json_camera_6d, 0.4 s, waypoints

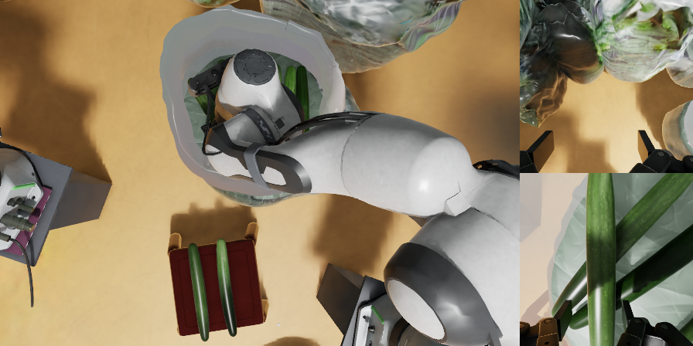R -86 -111 968, -22 17 96, 80 -53 28, 58. L -484 -345 526, 8 -41 91, 94 34 6, 88. Camera 1431, 6 -3 -100
{"right": {"position": [-0.086, -0.111, 0.968], "rotation": [-0.559, -0.829, 0.017, 0.799, -0.533, 0.277], "gripper": 0.058}, "left": {"position": [-0.484, -0.345, 0.526], "rotation": [0.332, -0.848, -0.413, 0.940, 0.336, 0.064], "gripper": 0.088}}

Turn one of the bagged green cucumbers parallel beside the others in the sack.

{"right": {"position": [-0.096, -0.119, 0.992], "rotation": [-0.560, -0.829, 0.003, 0.800, -0.540, 0.262], "gripper": 0.058}, "left": {"position": [-0.484, -0.345, 0.526], "rotation": [0.332, -0.848, -0.413, 0.940, 0.336, 0.064], "gripper": 0.088}}
